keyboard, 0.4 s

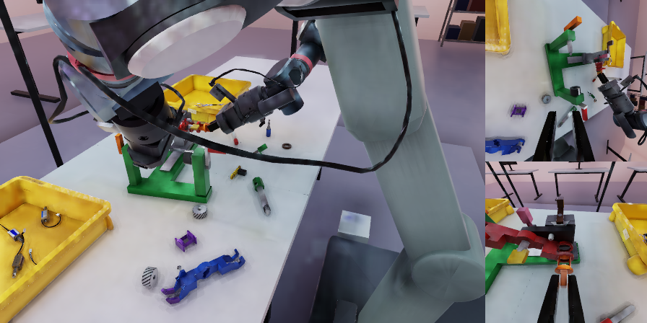R -97 444 886, -83 53 18, 24 4 97, 9. L -165 332 568, -2 79 62, 31 -58 75, 20. Camera 538, 0 54 84, 100 1 0

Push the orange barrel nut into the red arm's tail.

R> a4 w2 x9
